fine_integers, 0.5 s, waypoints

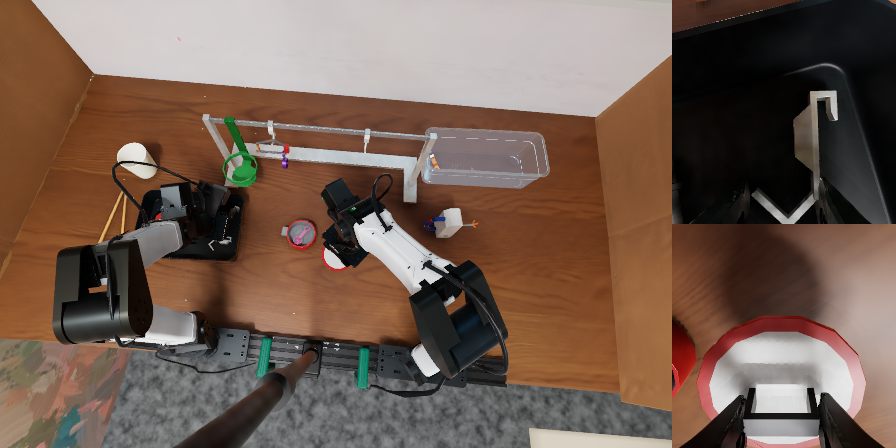R 234 -39 74, -5 19 -98, -61 -78 -13, 31. L 310 280 18, 48 -14 -87, -22 -98 4, 29. Camera 17 -44 871, 34 2 -94, 10 -100 1
23402,-3886,7381,-28135,9461,1564,3090,30974,27964,1818,29322,-3072,7767,2947

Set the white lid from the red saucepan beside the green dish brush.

22625,-6851,3231,-29245,11620,-22,6,30974,27958,1818,29315,-3076,7768,51
